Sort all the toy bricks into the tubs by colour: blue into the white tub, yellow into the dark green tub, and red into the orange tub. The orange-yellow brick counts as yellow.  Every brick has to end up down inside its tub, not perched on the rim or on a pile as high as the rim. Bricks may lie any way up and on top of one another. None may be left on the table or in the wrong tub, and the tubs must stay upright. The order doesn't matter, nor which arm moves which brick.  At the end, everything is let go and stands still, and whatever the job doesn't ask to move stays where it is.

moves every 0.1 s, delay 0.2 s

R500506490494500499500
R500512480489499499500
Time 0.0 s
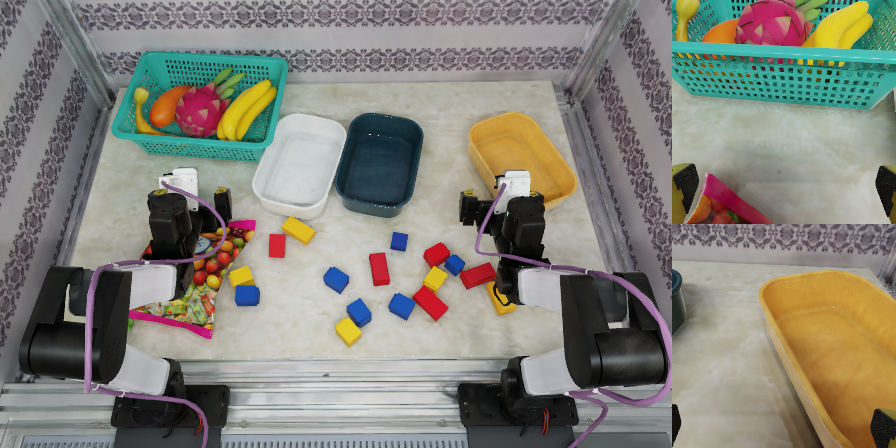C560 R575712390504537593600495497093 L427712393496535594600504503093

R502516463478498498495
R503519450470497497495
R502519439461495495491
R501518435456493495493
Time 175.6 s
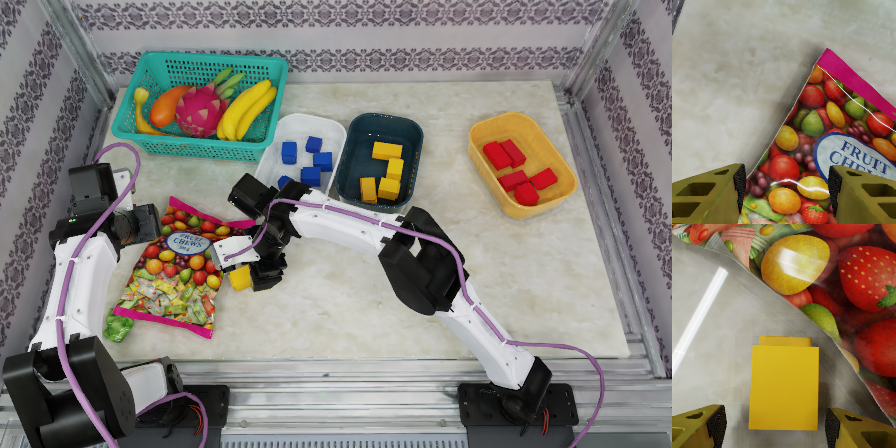C560 R452731354455588483458496590049 L404705370487582555597500523043

R495508502
R495508502
R496508501
R498507500
R500505500
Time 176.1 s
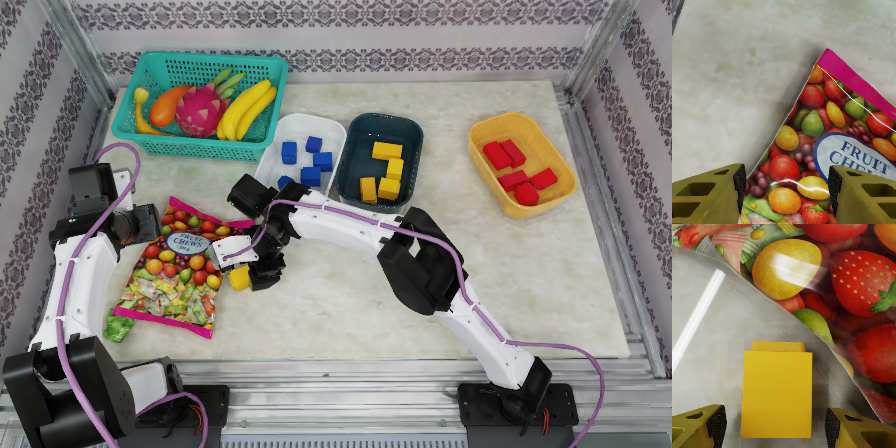C560 R451731355454587483458495591049 L404705370487582555597500523043

R502504501
R503504501
R503503501
R503502500
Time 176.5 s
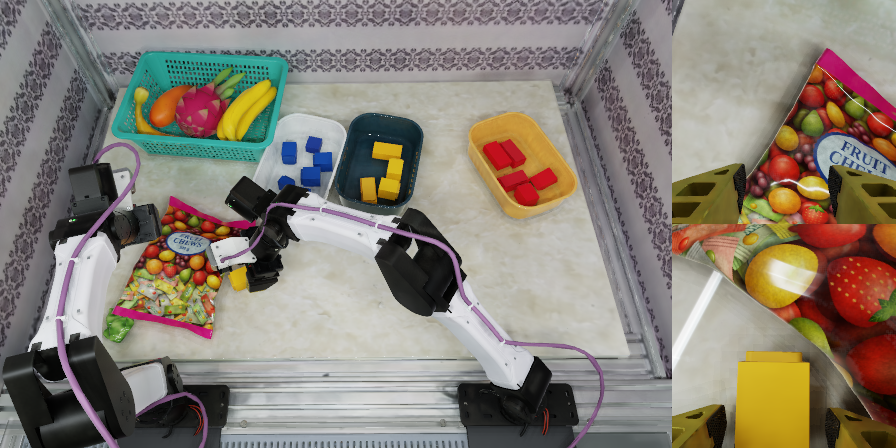C560 R450732355453587484459494591049 L404705370487582555597500523043

R502502500
hold
hold
hold
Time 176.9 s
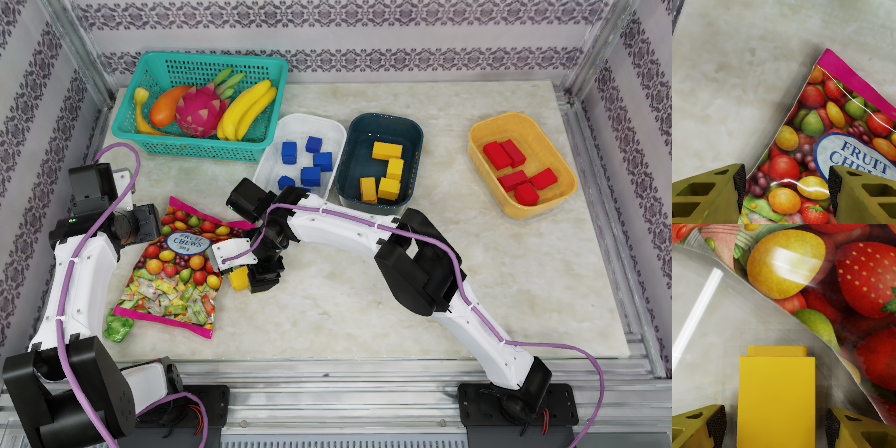C560 R451733354454588484459495591049 L404705370487582555597500523043

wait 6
R500499501500500500460
R500499500500500500460
R500499501500500500469
R500498501500500500469
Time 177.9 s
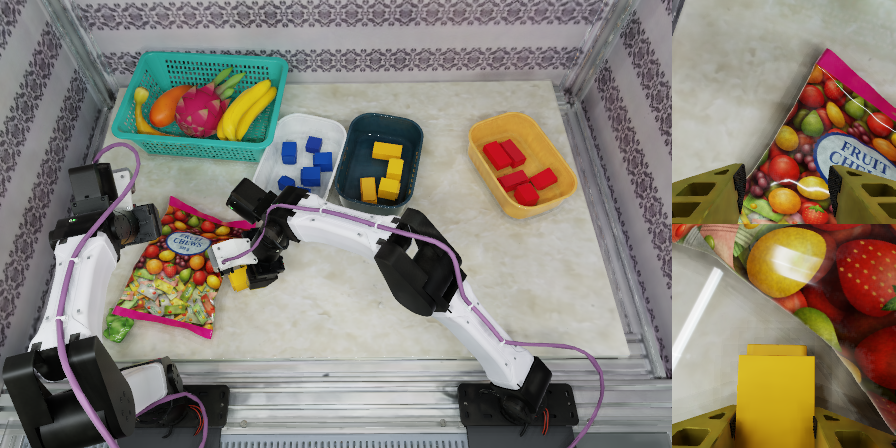C560 R451733354454588484459495591032 L404705370487582556597500523043

R500499500500500500469
R506484502
R513470504
R522458506
R530446506499500501490
R543434518499503501490
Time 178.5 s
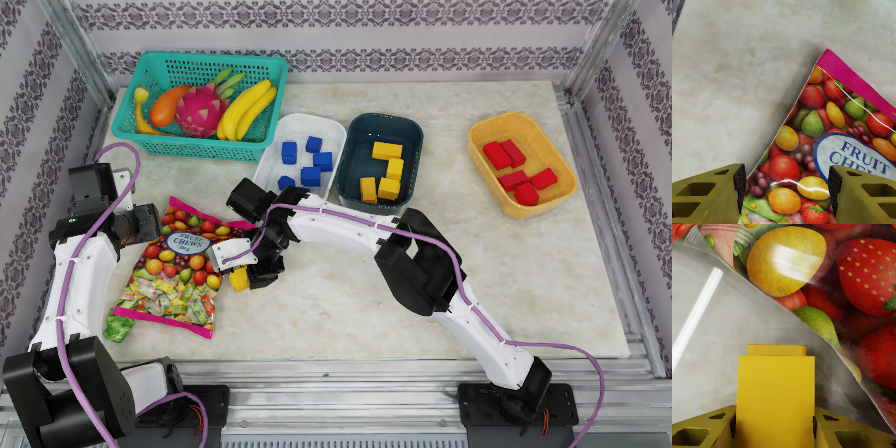C560 R451733355455588484459496591032 L404705370487582556597500523043

R552428526500506502490
R562434536500511501490
R568443540500514499490
R569451544500517499490
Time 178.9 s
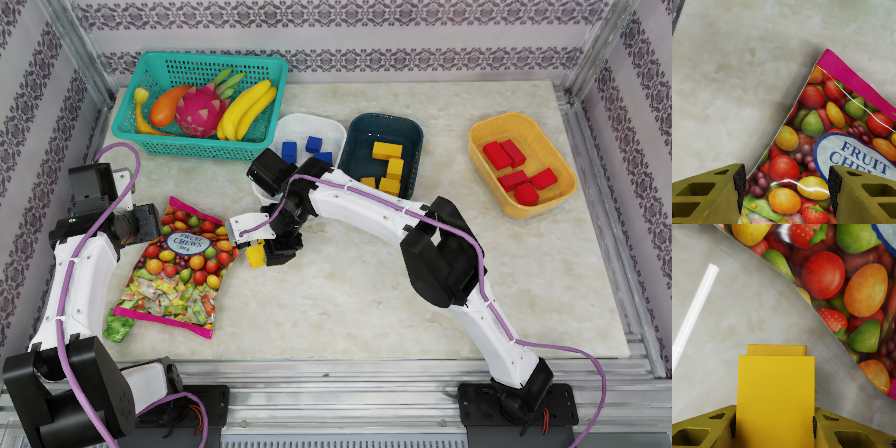C560 R463720364454588489466494594031 L404705370487582556597500523043

R568455546501518499490
R567461547501519499490
R565462549502520500490
R562470553502519501490
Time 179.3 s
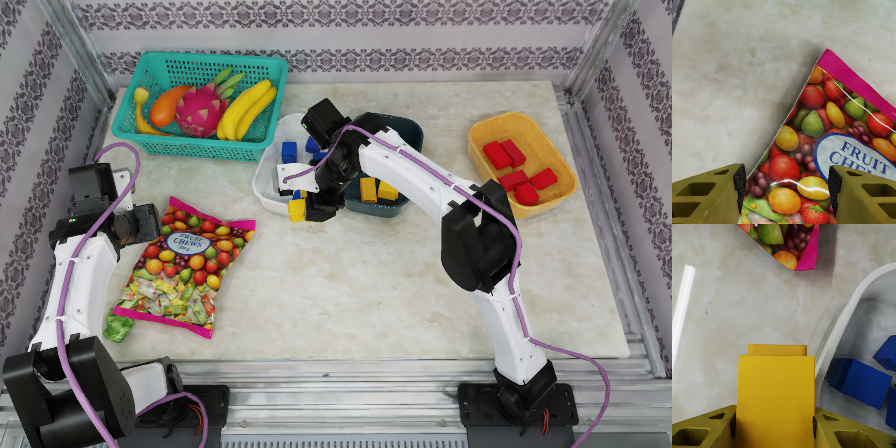C560 R483711382453588498486495599031 L404705370487582556597500523043

R559481555500519501490
R551492556501517503490
R544507555500515504490
R532526547499512504490
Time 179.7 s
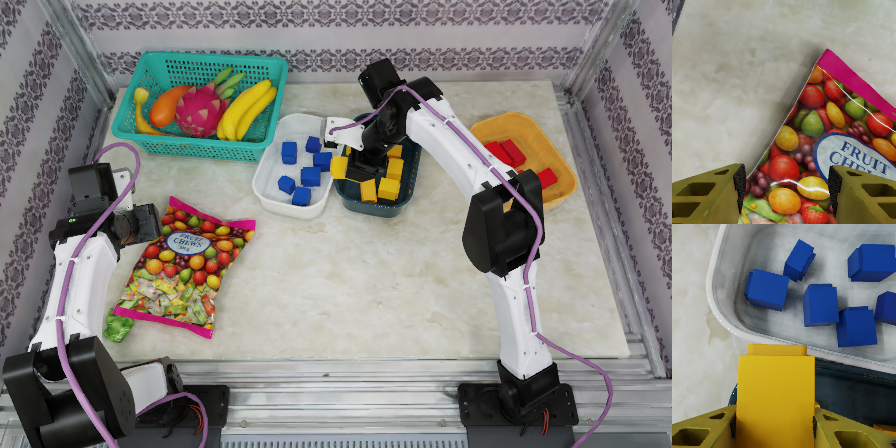C560 R504704402453587512508491599031 L404705370487582556597500523043

R519530545502510505490
R506535533502506505490
R499539525502504504490
R491535511500501503490
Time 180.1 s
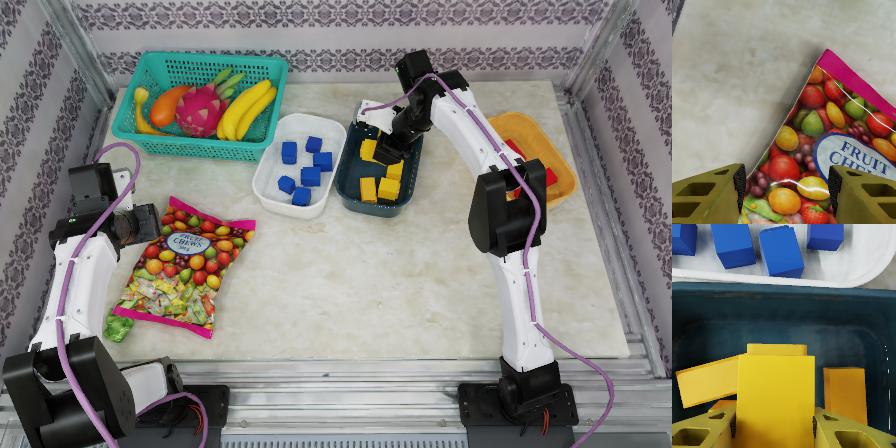C560 R518715417455588517523493597031 L404705370487582556597500523043

R490533501497500502490
R490522498
R489513497499499501490
R490505497
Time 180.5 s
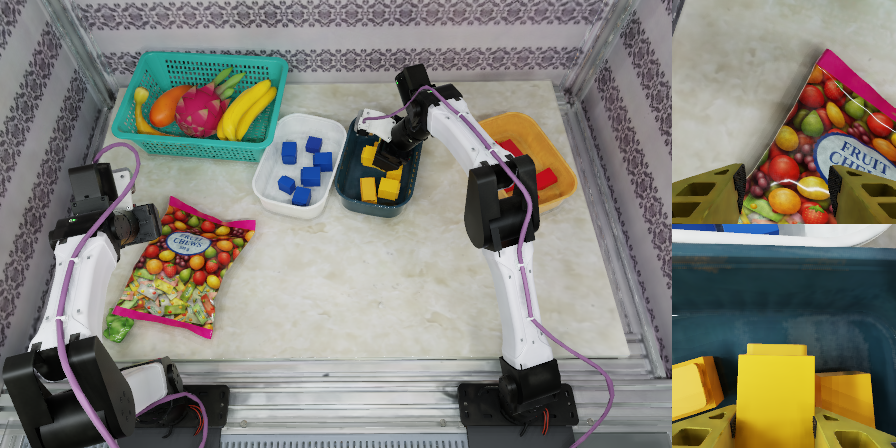C560 R518726421456588517526494596031 L404705370487582556597500523043

R492503498
R495503497
R496503498
R496503497499500501514
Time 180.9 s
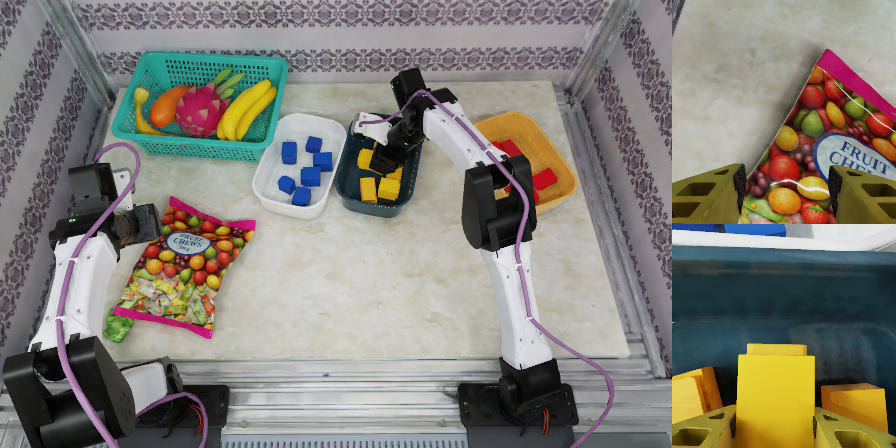C560 R516728421455588517525494597031 L404705370487582556597500523043

R496502498499500501513
R497502498499500501512
R497501498
R497501498
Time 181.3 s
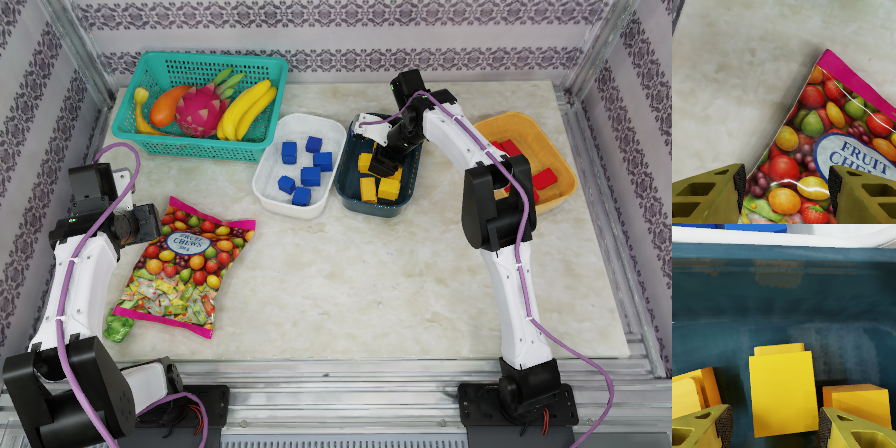C560 R516728421455588517525494597043 L404705370487582556597500523043

R498501498
hold
hold
hold
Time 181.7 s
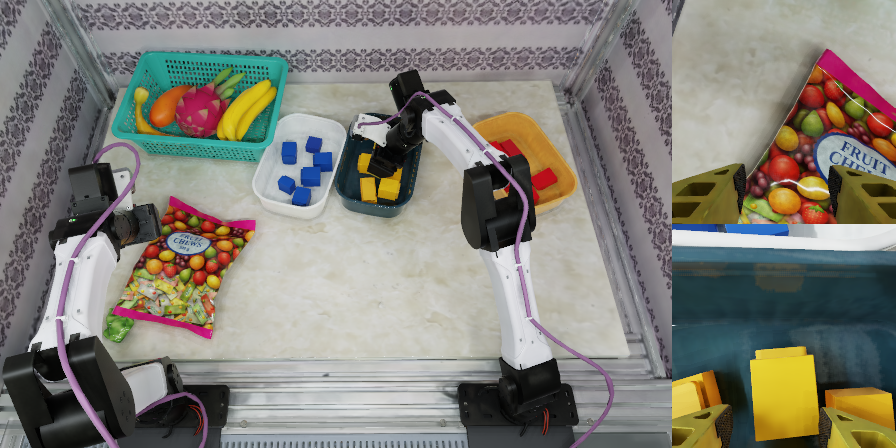C560 R516729421455588517525494597043 L404705370487582556597500523043

hold
R504486496
R508472494
R514451489500500500505
R519431486501500501505
R525417478503499502516
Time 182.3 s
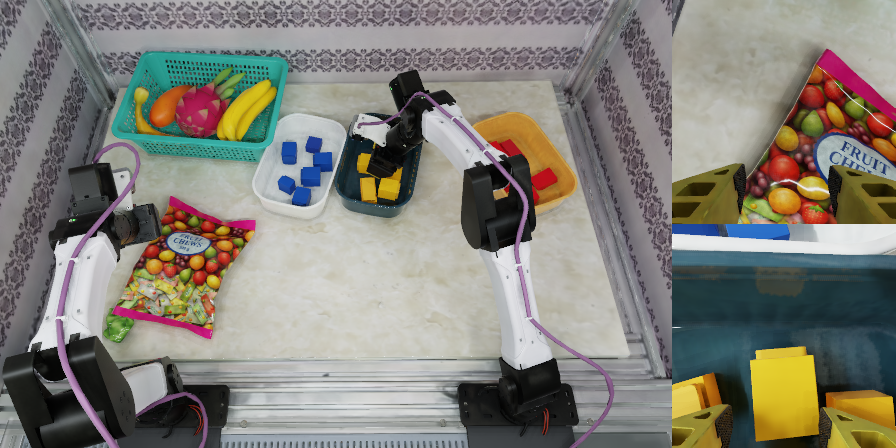C560 R516729420454588516525495597044 L404705370487582556597500523043

R529407475506499503513
R530416474507500502512
R527435471505500501506
R516472477500499498500
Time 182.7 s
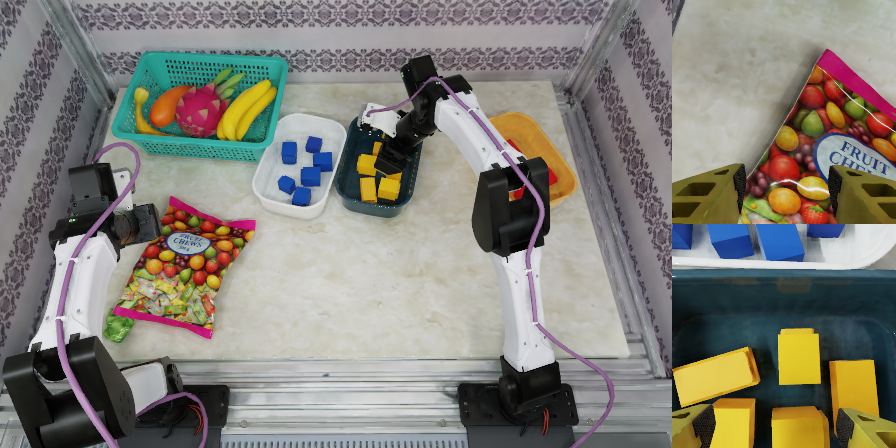C560 R520712415453587517526495597061 L404705370487582556597500523043

R508499485497498497500
R506504492498498497500
R507501494499498497500
R507498497
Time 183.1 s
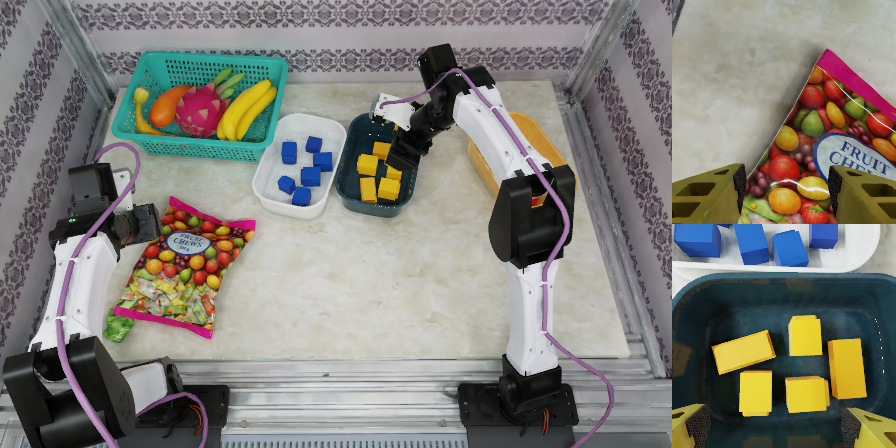C560 R524704410453586518526495596065 L404705370487582556597500523043

R507497497
R507497498
R507497497
R506497497
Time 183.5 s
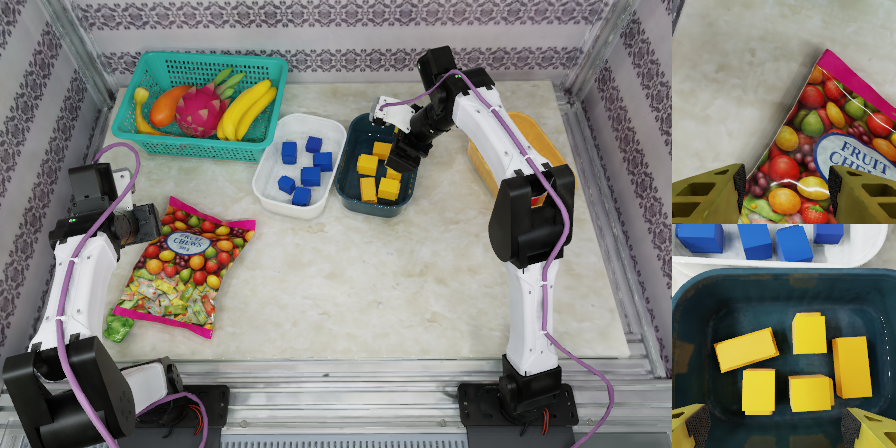C560 R524705410453587517526495596065 L404705370487582556597500523043

R505496498
R504496499
R503496500
R502495501
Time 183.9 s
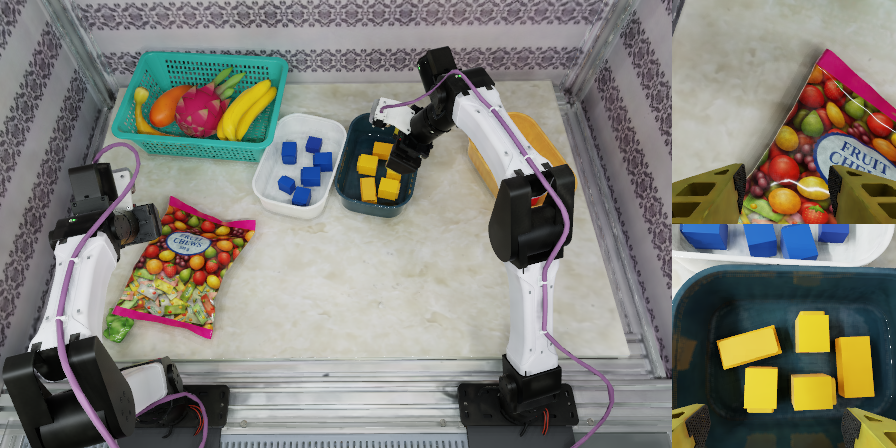C560 R524705409454587516524495597065 L404705370487582556597500523043

R501495502
R501495502
R500494502
R500494502
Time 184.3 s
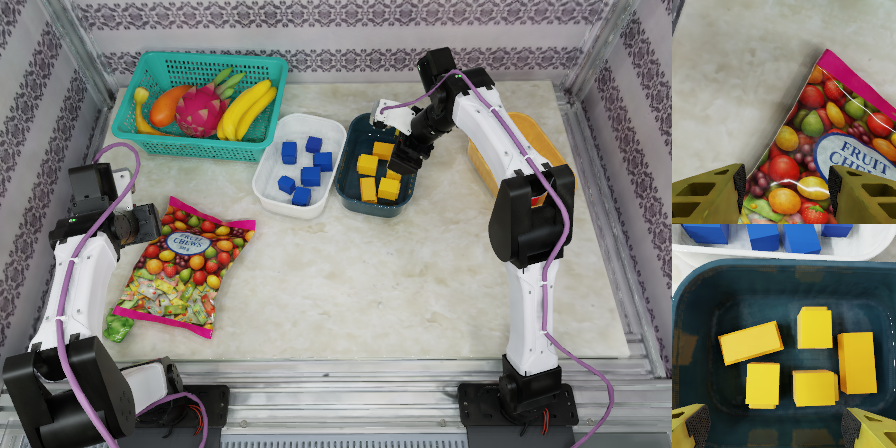C560 R525705408455588515524496597065 L404705370487582556597500523043

R500495502
R500495502
R500495502
R500495501
R500496501
R500498500
R500498500
R500498500
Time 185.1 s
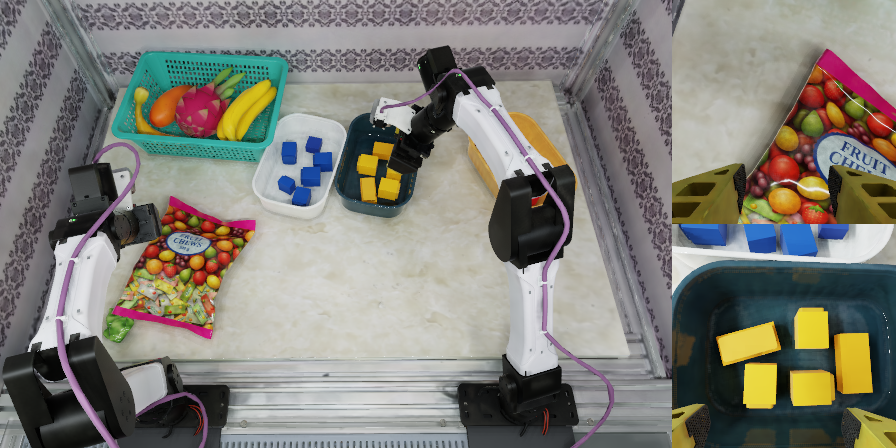C560 R525705409455588516524495597065 L404705370487582556597500523043

R500498500
hold
hold
hold
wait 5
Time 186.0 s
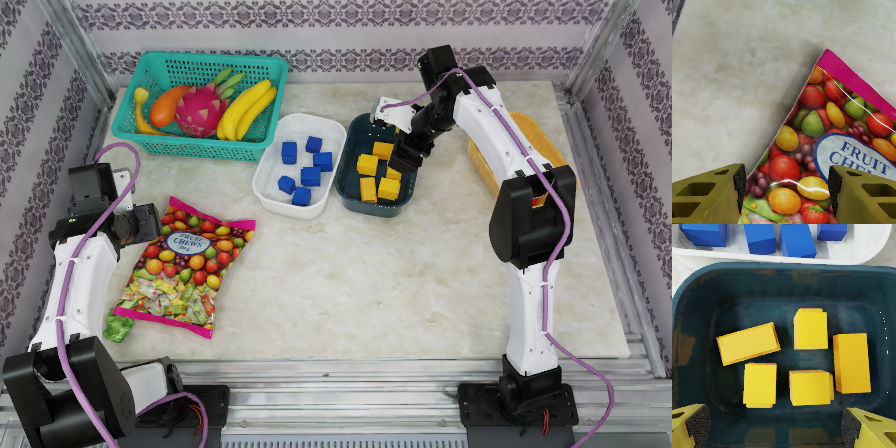C560 R525704409455588516524494597065 L404705370487582556597500523043

done
